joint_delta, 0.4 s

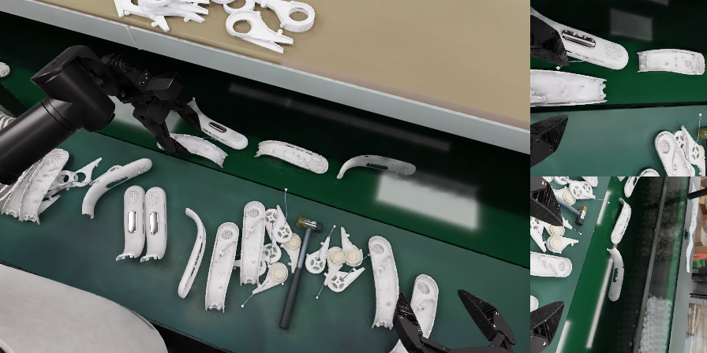R joints 32 -7 -59 -139 -1 43 77, 270 -445 215, 76 30 -58, 36 -93 0, 92. L joints -29 26 -32 -89 -26 30 -81, 473 105 57, 1 -50 -87, -100 -1 -1, 64. Camera 146 -204 759, 38 13 -91, 33 -95 0

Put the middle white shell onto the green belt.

L492504498483495516481521
